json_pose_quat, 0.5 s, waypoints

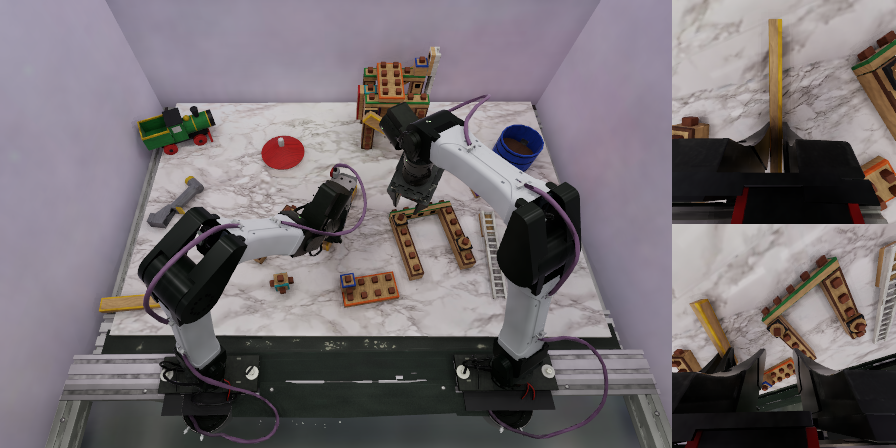R 349 -120 117, 22 -13 -97, -46 -89 1, 43. L 341 43 21, 63 -29 -71, -41 -91 1, 16. Camera -107 49 848, 48 -1 -88, -1 -100 0
{"right": {"position": [0.349, -0.120, 0.117], "rotation": [0.038, 0.964, -0.234, 0.124], "gripper": 0.043}, "left": {"position": [0.341, 0.043, 0.021], "rotation": [0.085, 0.906, -0.190, 0.368], "gripper": 0.016}}

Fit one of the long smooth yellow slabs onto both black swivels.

{"right": {"position": [0.270, -0.102, 0.252], "rotation": [-0.218, 0.935, -0.222, 0.171], "gripper": 0.071}, "left": {"position": [0.279, -0.017, 0.164], "rotation": [0.278, 0.868, -0.139, 0.388], "gripper": 0.000}}
